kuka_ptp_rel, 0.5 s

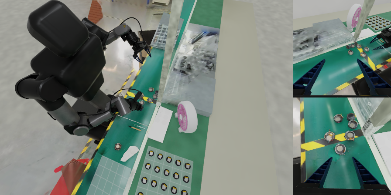R joints -22 -15 38 -100 146 -69 61, 306 76 47, 15 55 -82, 97 -26 0, 65. L joints 30 24 54 -123 -87 -79 -38, 240 414 233, 75 -30 -59, -38 -92 0, 101. Camera 526 -336 962, -18 47 -86, 94 35 0

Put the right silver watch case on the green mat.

R: PTP_REL {A1 -5.98, A2 2.41, A3 5.49, A4 5.88, A5 0.91, A6 3.35, A7 5.99}
R: GRIP(65.5)
